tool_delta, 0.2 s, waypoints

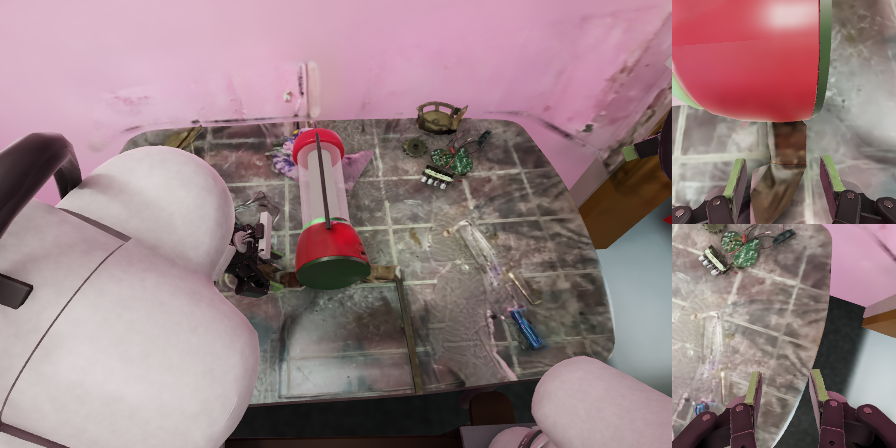R 523 548 482, -18 91 38, 90 0 43, 45. L -108 809 369, 63 77 6, 7 2 -100, 66. Camera 855, 1 86 51, 100 -1 0

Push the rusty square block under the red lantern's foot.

R500500500500500500501 L509507439499501499501
